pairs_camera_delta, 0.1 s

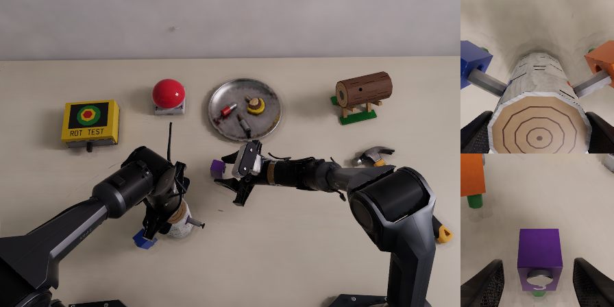R -16 42 892, -82 -1 58, 29 -87 40, 53. L -128 121 785, 1 43 90, 35 -85 40, 70. Camera 876, 0 -43 -90

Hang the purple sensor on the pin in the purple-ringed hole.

R: position x=-12 y=-2 z=+3 rotation rx=-0.1 ry=-0.2 rz=+0.2 grip=+1 | L: grip=-20
